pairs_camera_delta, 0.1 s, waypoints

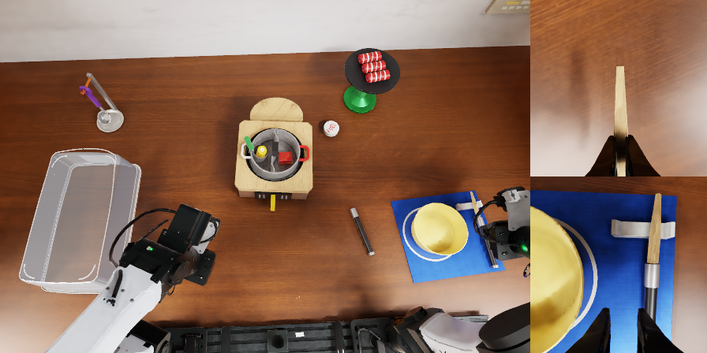R 484 115 724, -5 -7 100, 99 -16 3, 18. L -147 184 735, 6 22 97, 94 32 -13, 7. Camera 796, 0 -36 -93

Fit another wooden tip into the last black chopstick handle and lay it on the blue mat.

R: position x=-37 y=-30 z=-40 rotation rx=-0.5 ry=+2.3 rz=-2.1 grip=+10 | L: position x=+0 y=+0 z=-1 rotation rx=+0.4 ry=+0.5 rz=-0.1 grip=-7
